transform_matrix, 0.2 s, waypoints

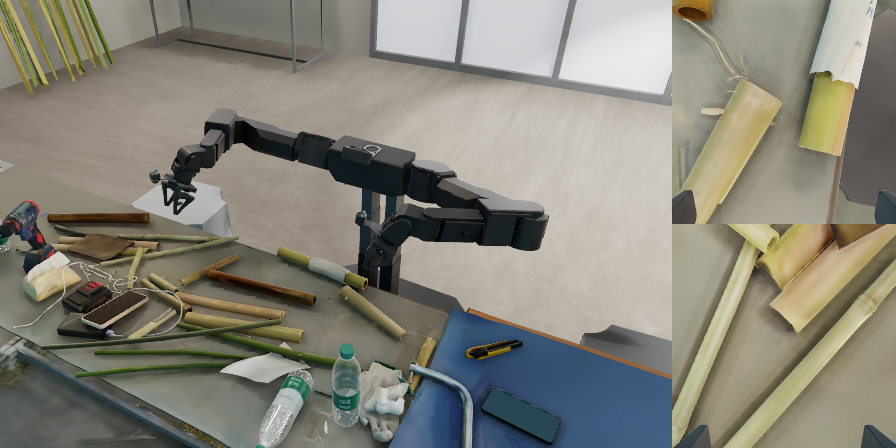R 521 -491 127, 46 -19 -87, -36 -93 1, 61. L 456 180 141, 12 -50 -86, -98 -21 -1, 73. Base. Camera 1524 687 1059, -71 -41 -56, -50 87 0
right matrix: 0.811 -0.356 0.464 0.521 -0.305 -0.934 -0.185 -0.491 0.500 0.009 -0.866 0.127; gripper: 0.061
left matrix: 0.178 -0.977 0.117 0.456 -0.841 -0.213 -0.498 0.180 0.512 -0.010 -0.859 0.141; gripper: 0.073
base: 0.000 0.000 0.000

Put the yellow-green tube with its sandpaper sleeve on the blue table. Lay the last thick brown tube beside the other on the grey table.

right matrix: 0.762 -0.467 0.448 0.516 -0.393 -0.884 -0.253 -0.516 0.514 0.017 -0.857 0.128; gripper: 0.062
left matrix: 0.148 -0.984 0.101 0.456 -0.850 -0.178 -0.496 0.155 0.506 -0.013 -0.863 0.136; gripper: 0.074
base: 0.000 0.000 0.001
